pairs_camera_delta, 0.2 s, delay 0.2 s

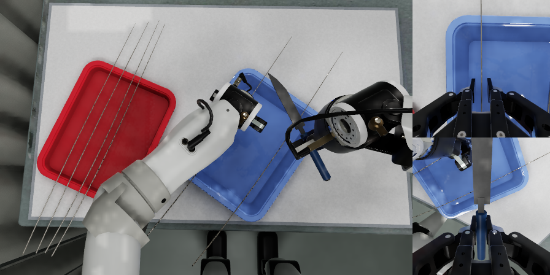R 188 9 601, -6 18 98, 88 -45 14, 15. L 80 -61 787, 14 -5 99, 82 56 -9, 22. Camera 837, -1 -15 -99

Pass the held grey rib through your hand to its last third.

R: position x=-1 y=+1 z=+0 rotation rx=-0.1 ry=-0.1 rz=+0.1 grip=-15 | L: position x=+2 y=+0 z=-1 grip=+1
